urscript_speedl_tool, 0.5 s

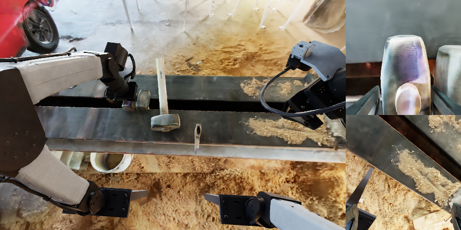R 283 283 172, 4 96 26, 82 -18 55, 98. L -197 508 338, 0 98 21, 100 2 -9, 52. Camera 549, -2 89 45, 100 2 0

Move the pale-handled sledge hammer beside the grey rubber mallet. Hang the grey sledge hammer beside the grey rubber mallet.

speedl(in_tool([0.001, 0.001, 0.001, 0.01, 0.01, 0.00]), a=5) # right
rq_move(0) # right
speedl(in_tool([0.001, 0.001, -0.002, 0.00, 0.00, 0.00]), a=5) # left
rq_move(122) # left
